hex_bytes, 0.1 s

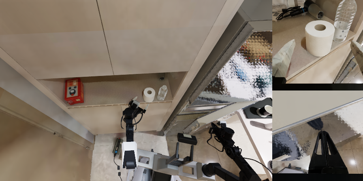R 596 1032 308, 3 52 85, 100 0 -4, 0. L 43 906 440, 54 14 83, 84 0 -54, 100. Camera 1311, 0 86 51, 100 0 0

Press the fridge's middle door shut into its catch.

8497B28A083D8537D2FFF800800800800800800008
